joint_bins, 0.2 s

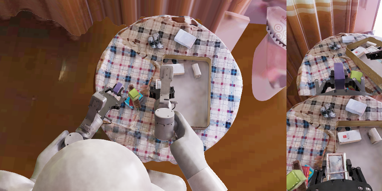R joints 10 15 -45 -90 46 33 -41, 466 -41 124, 69 12 -71, 18 -98 0, 43. L joints 19 16 21 -90 -9 -10 0, 416 111 149, 91 -33 -24, -34 -94 0, 18. Camera 73 -50 1295, 28 6 -96, 20 -98 0

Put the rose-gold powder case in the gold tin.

129 139 133 130 131 126 140 132 124 121 133 133 134 129 133 41
